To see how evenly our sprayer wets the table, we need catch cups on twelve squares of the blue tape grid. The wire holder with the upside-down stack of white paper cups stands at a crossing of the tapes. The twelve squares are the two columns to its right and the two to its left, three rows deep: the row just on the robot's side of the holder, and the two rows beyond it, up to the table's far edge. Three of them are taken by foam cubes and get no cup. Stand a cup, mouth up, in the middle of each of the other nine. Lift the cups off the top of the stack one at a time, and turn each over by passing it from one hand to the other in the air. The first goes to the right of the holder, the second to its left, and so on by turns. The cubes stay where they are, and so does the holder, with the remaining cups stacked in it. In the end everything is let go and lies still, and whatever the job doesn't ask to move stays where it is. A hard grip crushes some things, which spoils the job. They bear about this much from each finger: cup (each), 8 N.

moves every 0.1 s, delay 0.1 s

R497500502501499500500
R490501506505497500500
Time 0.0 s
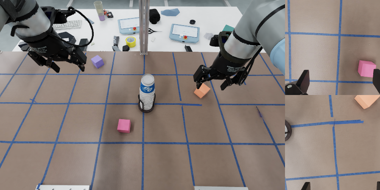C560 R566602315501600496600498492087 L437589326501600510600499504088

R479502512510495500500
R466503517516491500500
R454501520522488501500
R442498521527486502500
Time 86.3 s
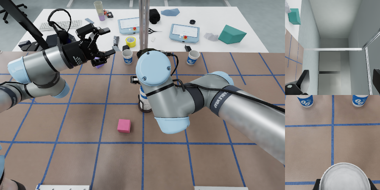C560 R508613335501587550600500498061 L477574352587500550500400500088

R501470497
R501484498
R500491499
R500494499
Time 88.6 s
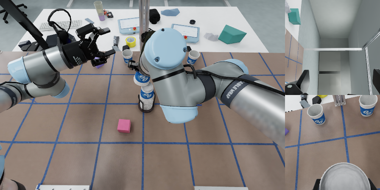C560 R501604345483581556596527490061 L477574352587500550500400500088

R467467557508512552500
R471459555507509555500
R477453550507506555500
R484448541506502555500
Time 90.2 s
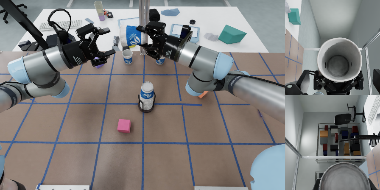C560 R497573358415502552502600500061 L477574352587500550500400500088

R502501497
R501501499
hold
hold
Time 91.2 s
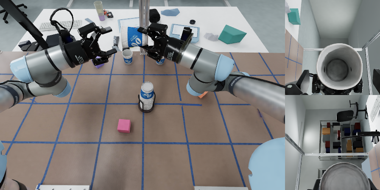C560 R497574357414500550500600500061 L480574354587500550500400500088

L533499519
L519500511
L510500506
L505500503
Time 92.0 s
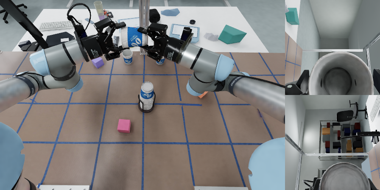C560 R497574357414500550500600500061 L490574360587500550500400500088

hold
L500500499500500500492
L500500499500500500492
L500500499500500500492
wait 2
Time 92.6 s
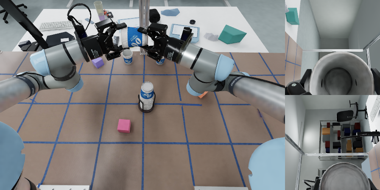C560 R497574357414500550500600500061 L490574360587500550500400500081

hold
hold
R500500499500500500526
R501500499500500500526
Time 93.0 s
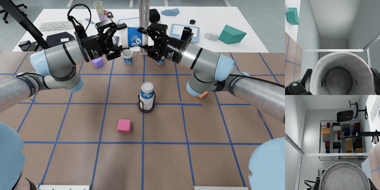C560 R497574357414500550500600500061 L490574359587500550500400500081

R501500499500500500526
R501500499500500500526
R500500500500500500515
hold
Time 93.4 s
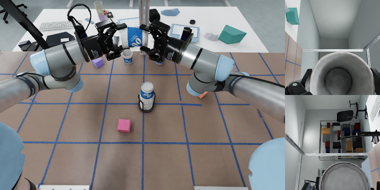C560 R497574357414500550500600500087 L490574359587500550500400500081

hold
R512500501
R544500501
R583500499
R615501493
R627503486
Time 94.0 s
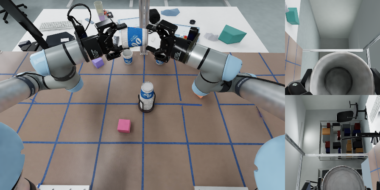C560 R506574357414500550500600500087 L490574359587500550500400500081

R600503486
R579503485
R549502489
R528501493
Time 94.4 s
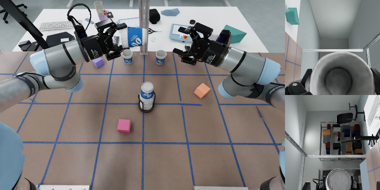C560 R534574353414500550500600500087 L490574359587500550500400500081

R515501496
R507500498
R503500499
hold
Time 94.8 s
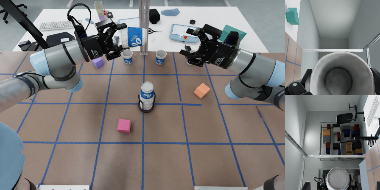C560 R537574352414500550500600500087 L490574359587500550500400500081

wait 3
L498501503500499501500
L494505510500496502500
L487512522500492505500
L479521534501487508500
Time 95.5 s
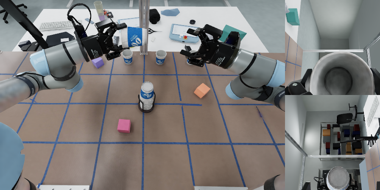C560 R538574352414500550500600500087 L490574360586500551500400500081

L469533546500482512500
L458547556500477517500
L447563562498474523500
L436579563496472529500
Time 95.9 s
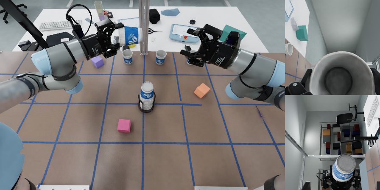C560 R537574352414500550500600500087 L483581370578507562509400499081

L425594559494472535500
L440578542494479529500
L433587534491481534500
L427596524488483538500
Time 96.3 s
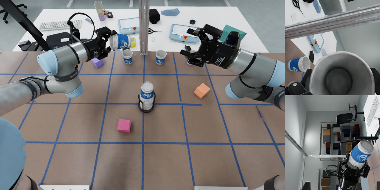C560 R537574352414500550500600500087 L468599385558526577533406506081

L417609515483485545500
L432589508485489536500
L427593496482492540500
L425594485479495542500
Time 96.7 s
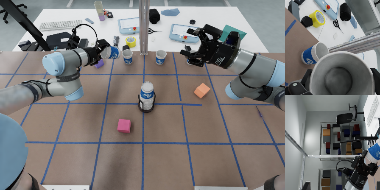C560 R537574352414500550500600500087 L449624391533551579562425523081

L419598473475498545500
L436578475479499536500
L436574468477502536500
L439568462476504534500
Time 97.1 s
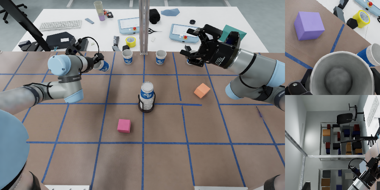C560 R537574352414500550500600500087 L433642387512570571581451534081

L440564458475506534500
L444557457476506531500
L452547461478506526500
L464534469483505519500
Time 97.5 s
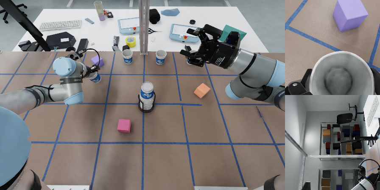C560 R537574352414500550500600500087 L419657378493582557591483537081

L477523479488504512500
L487514487493502507500
L493509492496501504500
L497506496
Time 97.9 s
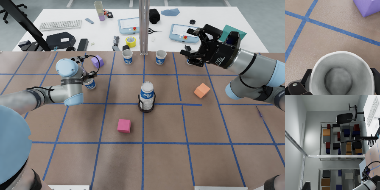C560 R537574352414500550500600500087 L412663373484586548594498535081

L498504497
L499503498
L500503498
L501502499
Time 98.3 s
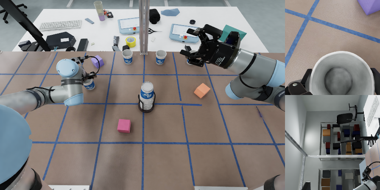C560 R537574352414500550500600500087 L411664372483587547594500535081

hold
hold
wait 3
L500500501500500500508
L500500501500500500508
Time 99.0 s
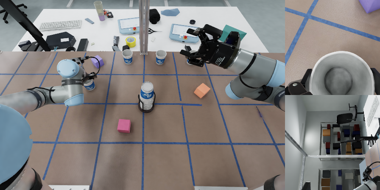C560 R537574352414500550500600500087 L412664372482587547594500534081

L500500500500500500508
L500500501500500500508
L499500500
L500500500
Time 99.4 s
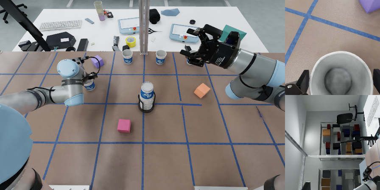C560 R537574352414500550500600500087 L412664372482587547594500535088

hold
L500483500
L500445499
L500407495
L501395493
L501415492
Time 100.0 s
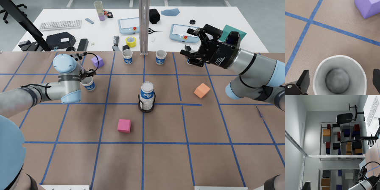C560 R537574352414500550500600500087 L412655372483587546594501535088

L501442493
L500467495
L500483497
L500491499
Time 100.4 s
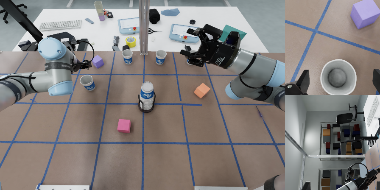C560 R537574352414500550500600500087 L412638370483587546594500534088

L500495500
hold
hold
L500502501
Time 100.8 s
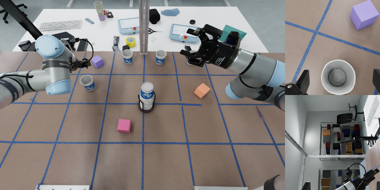C560 R537574352414500550500600500087 L412636370483587547594500534088

L500503500
L500503500
L500503500
L500503500
L500503499
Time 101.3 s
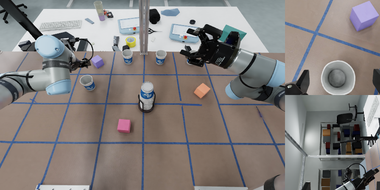C560 R537574352414500550500600500087 L412636370482587547594500534088

L500502499
hold
hold
hold
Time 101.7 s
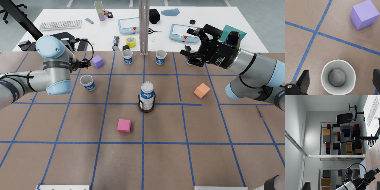C560 R537574352414500550500600500087 L412637370483587546594500534088

hold
L512497500500501500500
L544492497500505500500
L591484490500509499500
L642474477500514499500
L625476478500512500500
L654470461500515500500
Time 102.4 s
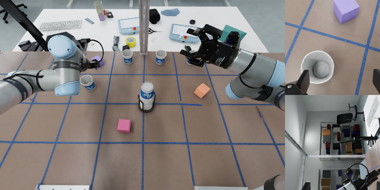C560 R537574352414500550500600500087 L430635367486587547596500528088

L615477468500512500500
L640471449501515500500
L606477458501511500500
L627471439501514500500
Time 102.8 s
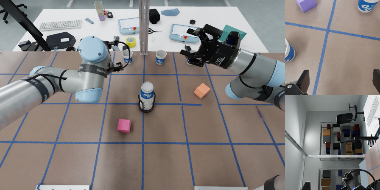C560 R537574352414500550500600500087 L466628356492587548599500516088

L596477451501511500500
L608473436501513500500
L604473431501513500500
L581478444501510500500
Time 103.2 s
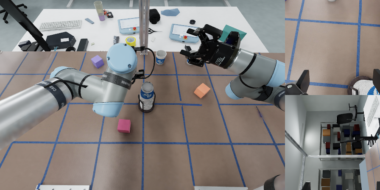C560 R537574352414500550500600500087 L488624344496587549600500507088

L565481452501508500500
L540487469501505500500
L524491481501503500500
L513494490
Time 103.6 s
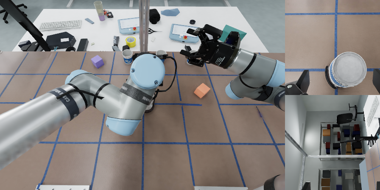C560 R537574352414500550500600500087 L506620331500587549600501499088

L506495496
L503496498
L502496500
L501497500
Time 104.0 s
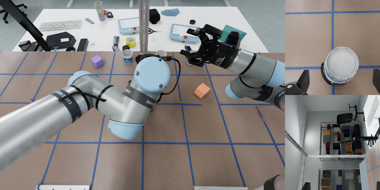C560 R537574352414500550500600500087 L507619330500587549600501499088

L500497500
hold
hold
hold
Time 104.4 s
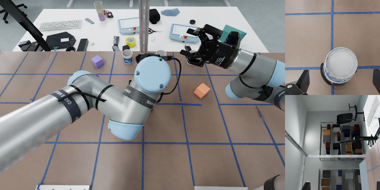C560 R537574352414500550500600500087 L507618330500587550600500498088

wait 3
L501516507
L503542517
L504557522
L503552519
L502538513
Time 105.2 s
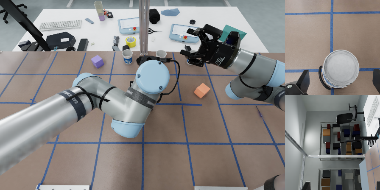C560 R537574352414500550500600500087 L508625333500586550600500499088

L501523507
L500513503
L500506501
hold
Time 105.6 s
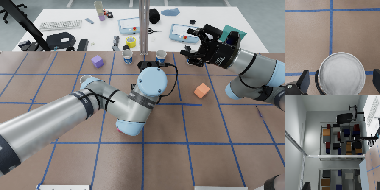C560 R537574352414500550500600500087 L508632335500587550600500499088

hold
L500497499
L500496499
L500496499
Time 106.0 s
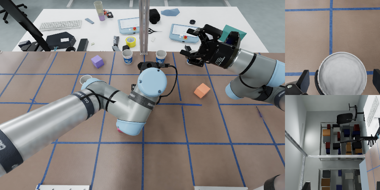C560 R537574352414500550500600500087 L508633335500587550600501498088

L500496499
L500496500
L501497500
hold
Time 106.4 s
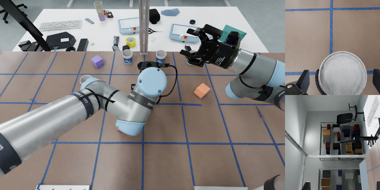C560 R537574352414500550500600500087 L508632335500587550600501499088

hold
hold
hold
hold
L499502500500500500474
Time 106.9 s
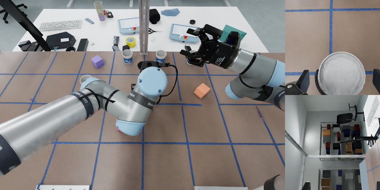C560 R537574352414500550500600500087 L508632335500587550600500499088

L499502501500500500474
L499502500500500500474
L499503500
L499503500500500500487
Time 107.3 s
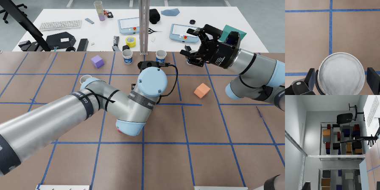C560 R537574352414500550500600500087 L509632335501586550600500498068

L499502500
hold
hold
hold
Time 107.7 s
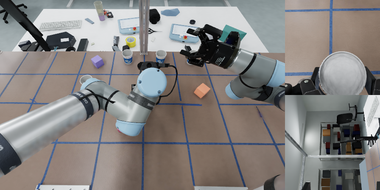C560 R537574352414500550500600500087 L508633335501586550600500499062

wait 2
L501501500
hold
L501503500
L501503500
L500504500
L500505500
L500505499
L500505499
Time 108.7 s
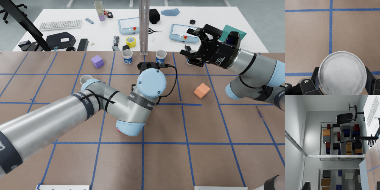C560 R537574352414500550500600500087 L508633336501586550600500499062

L500505499
L500504499
L500504499
L500503499
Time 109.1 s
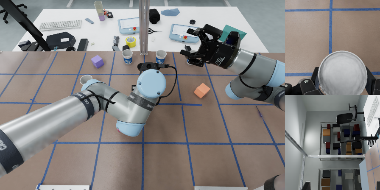C560 R537574352414500550500600500087 L508634336501586551600500499062

L500503499
L500503499
L500502499
L500502499
L500502499
L500502499
L500502499
L500502499
L500502499
L500502499
L500503499
L500503499
L500503499
L500503499
L500503499
L500503499
L500503499
L500503499
L500503499
L500503499
L500503499
L500503499
L500502498
L500502498
L500502498
L500488499
L499455498
L498422496
L498410495
L498426495
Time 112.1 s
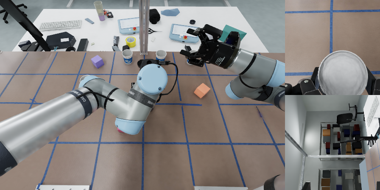C560 R537574352414500550500600500087 L508624335500587550600500499062

L498450495
L499471496
L500484498
L500491499
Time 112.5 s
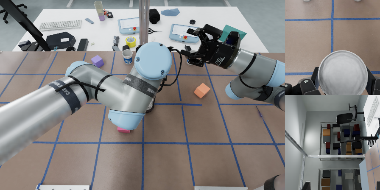C560 R537574352414500550500600500087 L507613334500587550600500499062

L501494499
L501496499
L501498500
hold
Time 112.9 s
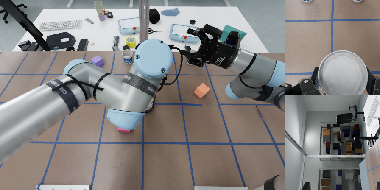C560 R537574352414500550500600500087 L508611334501587550600500498062

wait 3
L501501502500499499500
L505501507501498495500
L510500514502495488500
L516499524503492480500
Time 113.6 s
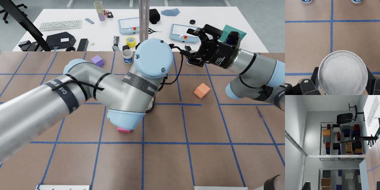C560 R537574352414500550500600500087 L508611335502586551600499499062

L522496534505490473500
L527492542506488465500
L530486549507487459500
L530478553507487453500
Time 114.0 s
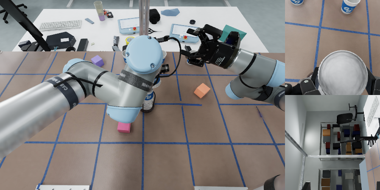C560 R537574352414500550500600500087 L514609342515582555597478506062

L529469555508488449500
L525461553508490447500
L520454549508493446500
L514449541507497446500
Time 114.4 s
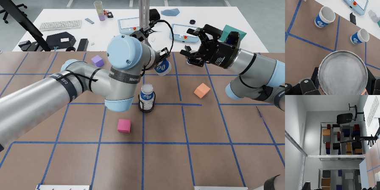C560 R537574352414500550500600500087 L521602355541567562579440513062

L507446532507501448500
L500446521506505450500
L494449509506508455500
L489455499506511459500
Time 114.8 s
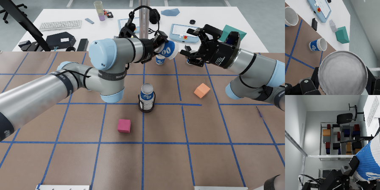C560 R537574352414500550500600500087 L525589363564539566544411510062

L486462489505513465500
L484470483505514471500
L483478479504514476500
L484485478503513482500
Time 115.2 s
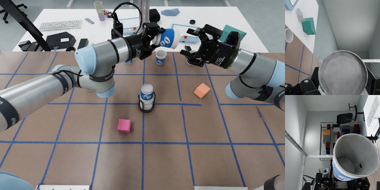C560 R537574352414500550500600500087 L522578362579514560515401503062

L486491480502511486500
L489496484501508491500
L492500490501506495500
L495501494500503497500
